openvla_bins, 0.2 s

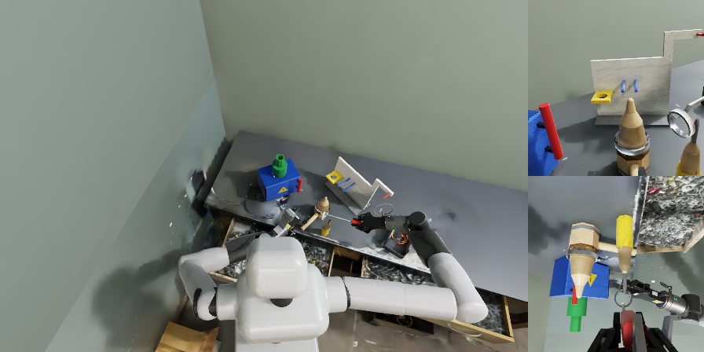R 399 203 1213, -73 8 68, -38 77 -51, 18. L 185 180 1335, 69 -43 58, 69 63 -36, 55. Camera 1340, -2 -56 -83

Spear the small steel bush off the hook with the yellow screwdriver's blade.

128 128 128 128 128 128 0 174 177 138 119 141 149 204
